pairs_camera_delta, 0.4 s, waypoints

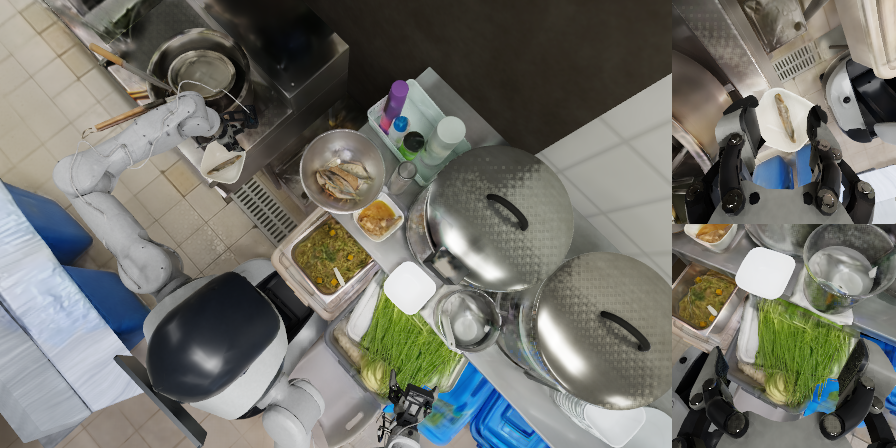R 222 434 1072, 29 -69 67, 93 36 -3, 120. L -323 -273 1251, 27 10 96, 27 95 -17, 48. Camera 1348, 1 -14 -99

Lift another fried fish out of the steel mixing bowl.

L: position x=+154 y=+5 z=-21 rotation rx=-2.3 ry=+2.1 rz=+20.1
